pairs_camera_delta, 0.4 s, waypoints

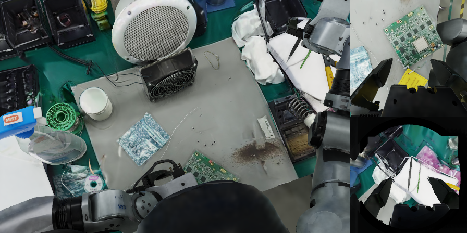R 292 -182 663, 21 -32 92, 91 41 -7, 81. L 6 168 661, 45 5 89, 40 88 -25, 82. Camera 714, 0 -26 -96

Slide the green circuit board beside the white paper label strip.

R: position x=-1 y=+0 z=+0 rotation rx=+0.4 ry=-0.1 rz=-0.1 grip=+1 | L: position x=+0 y=+0 z=+8 rotation rx=+1.3 ry=+2.9 rz=+2.1
